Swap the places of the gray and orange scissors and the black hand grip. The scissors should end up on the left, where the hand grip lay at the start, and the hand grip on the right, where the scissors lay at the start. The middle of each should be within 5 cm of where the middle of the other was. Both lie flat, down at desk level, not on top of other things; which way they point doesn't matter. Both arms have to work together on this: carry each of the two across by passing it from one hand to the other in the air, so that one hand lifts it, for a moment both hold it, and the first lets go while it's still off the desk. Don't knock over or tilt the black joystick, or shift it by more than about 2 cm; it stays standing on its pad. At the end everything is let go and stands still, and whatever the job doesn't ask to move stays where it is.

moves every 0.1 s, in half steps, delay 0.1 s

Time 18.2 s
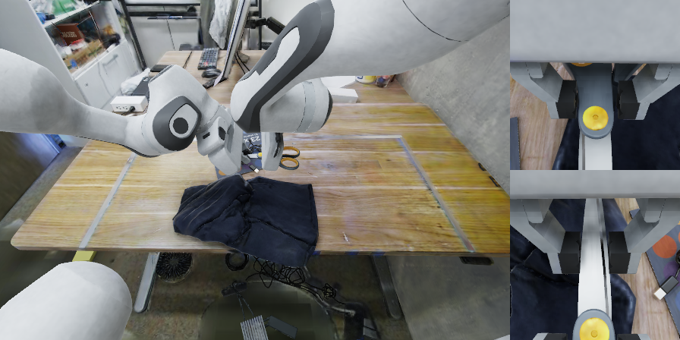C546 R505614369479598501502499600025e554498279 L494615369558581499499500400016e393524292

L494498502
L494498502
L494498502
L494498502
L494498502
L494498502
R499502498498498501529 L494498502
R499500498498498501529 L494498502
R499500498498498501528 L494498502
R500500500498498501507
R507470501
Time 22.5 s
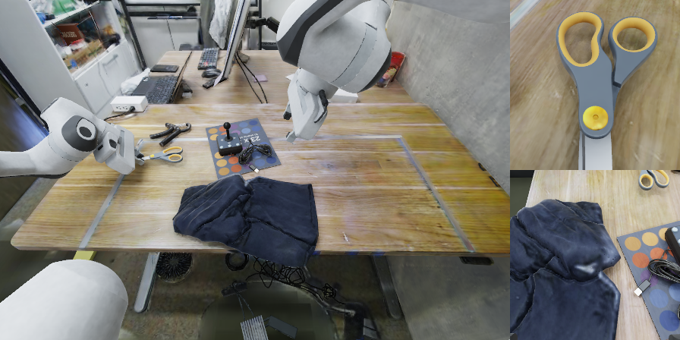C546 R519592371458591500501500600077e562492266 L398648403548586517534499406016e376549289

L512534508504502494490
L512534508504502494490
L511534506502502495490
L511534506502502495490
L511532506502502495490
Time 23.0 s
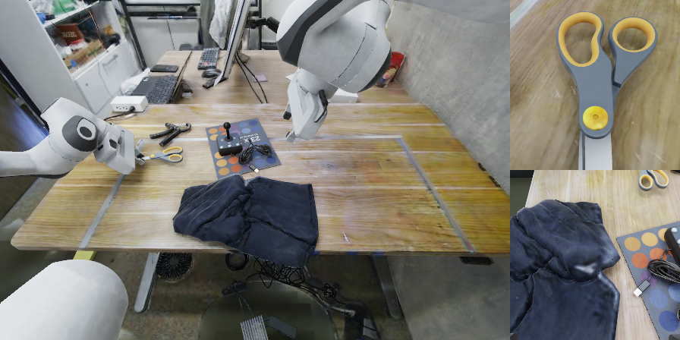C546 R519592371458591501501500600077e562492266 L398648403548586517534499406016e376549289

L512532508502502495490
L514532507502502495490
L514532507502504495490
L513534505502504495490
L513534505502502495490
L513534505502502495490
L506514504502502495490
L500496500502502495490
L500496500502502495534
L503498497502504495534
L506504493500504496529
L509510490499504494508
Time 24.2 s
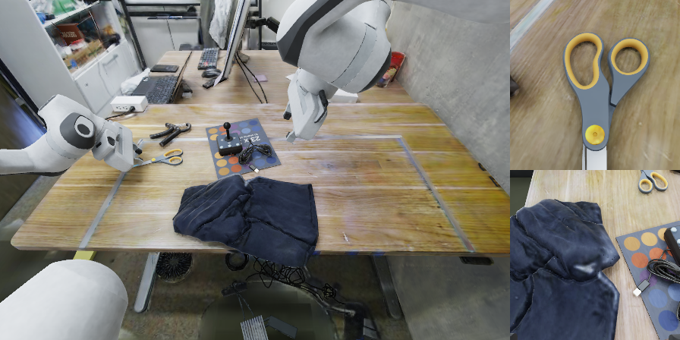C546 R519592371458591501502500600077e562492266 L397646404548586519535501406046e376549289

L508488488499504494500
L510462487499504494500
L510418493498498496500
L513386499495490498500
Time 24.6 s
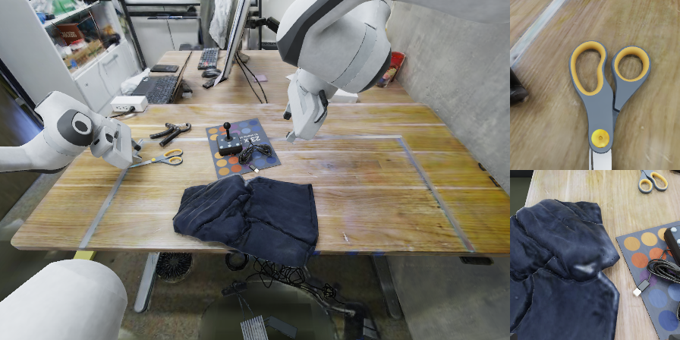C546 R519592371458591501502500600077e562492266 L396640406548585520535503406049e377546288

L521396519490466502500
L528420536487444506500
L535468552484428509500
L537506567484420509500
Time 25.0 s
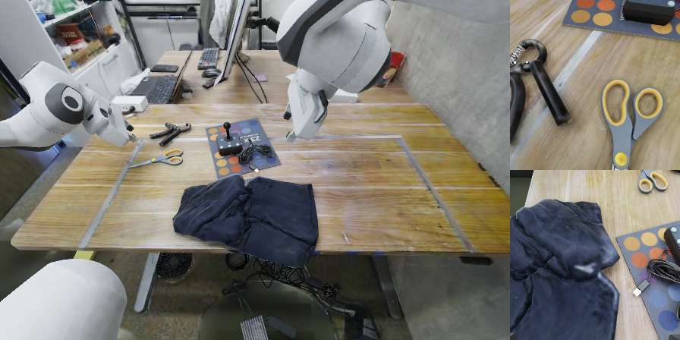C546 R519592371458591501502500600077e562492266 L397622413539588528555502417049e382536290

L533530562485428506500
L524534557487436506500
L513530546490450502500
L502526536491460499500
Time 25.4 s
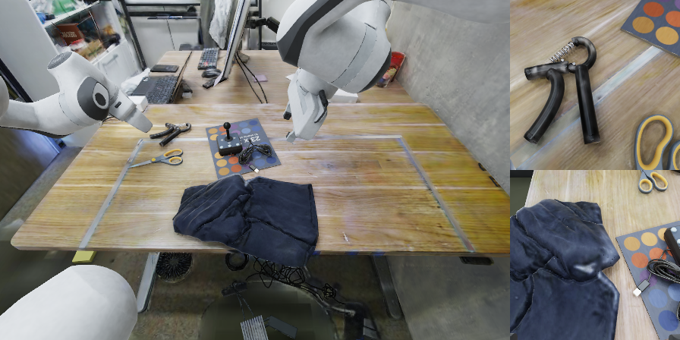C546 R519592371458591501502500600077e562492266 L402624423523591534580502439049e393531298

L496524521493474499500
L495524509496484495500
L496524500496490495500
L498524494498492494500
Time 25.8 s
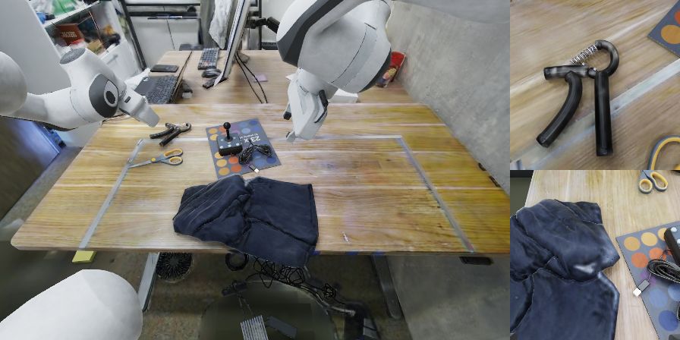C546 R519592371458591501502500600077e562492266 L402624426519592534585503447049e397531302

L500526496498494494500
L502524495498494494500
L504524494498494494500
L504524494498494494500
L504524494496496495500
L504526494496496495500
L504526494496496495500
L504526494496496495500
L504526494496496495500
L513544501496496495500
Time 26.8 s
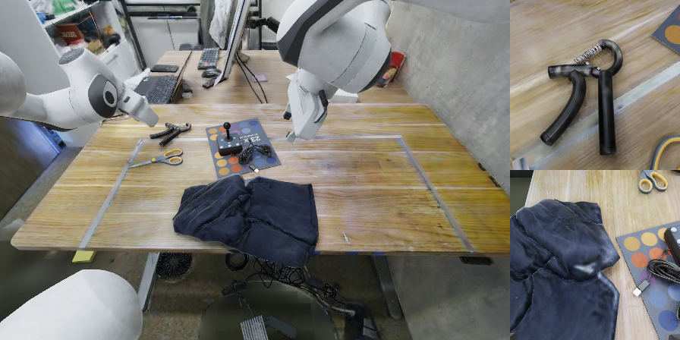C546 R519592371458591501502500600077e562492266 L401624426519592534585502448049e397531302

L522562510498498494500
L532586523
L539606535
L534614538
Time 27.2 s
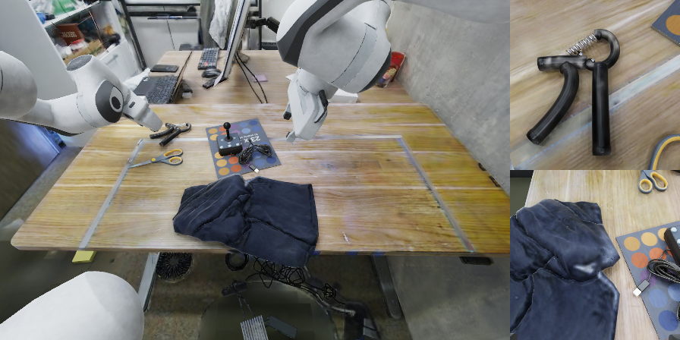C546 R519592371458591501502500600077e562492266 L404630426518593533585501448049e399533305

L526614537
L514598529
L506582524
L502564519
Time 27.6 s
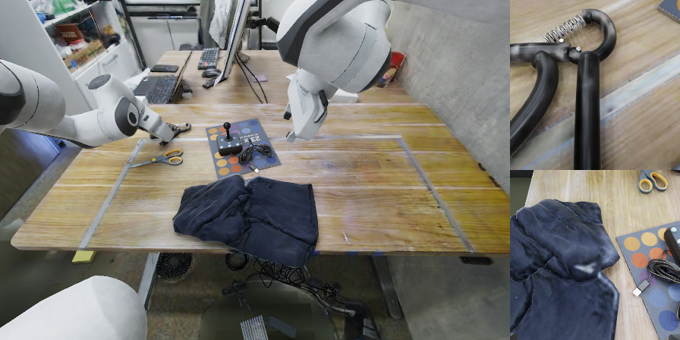C546 R519592371458591501502500600077e562492266 L408645429520592532585500448049e400542311

L498552516
L499542513
L501538513
L502532510
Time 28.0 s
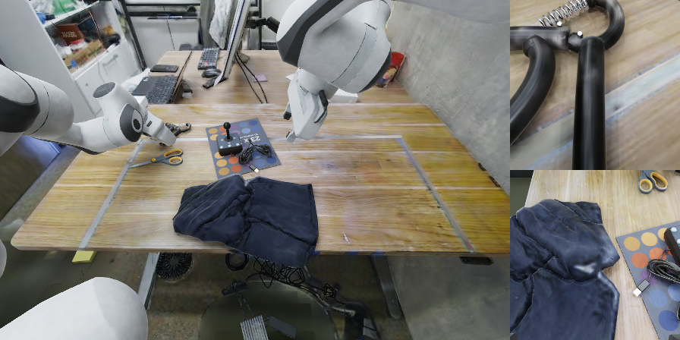C546 R519592371458591501502500600077e562492266 L408650430520592533586499449049e400546313

L502528510
L501524508
L499524509
L499522509
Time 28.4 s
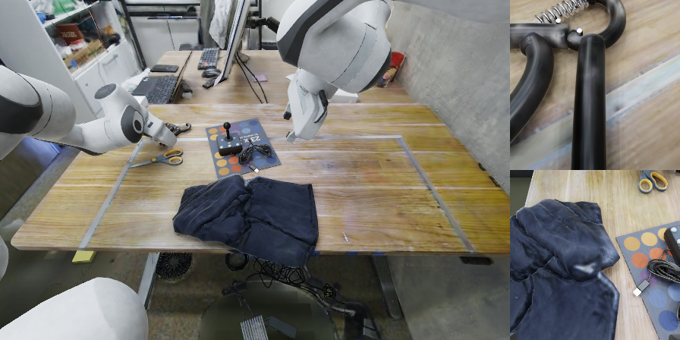C546 R519592371458591501502500600077e562492266 L408650430520592533586499449049e401547313

L501524508
L501524506
L501524506
L501524506
L501524506
L501524506
L501522506
L501516506
L500508504
